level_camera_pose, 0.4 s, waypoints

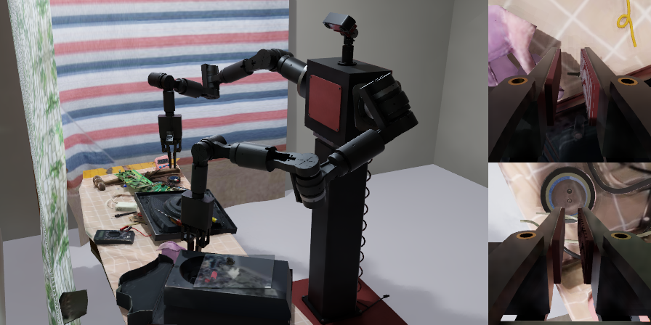R -307 791 2143, 1 100 -1, -100 1 0, 10. L -156 850 1453, -9 99 4, 89 10 -45, 16. Camera 867, 0 34 94, 100 0 0
R423698786501600499400501500010 L461712613491599504589510455016

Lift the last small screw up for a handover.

R423698786500600500400500500012 L461713613491600504589509455020
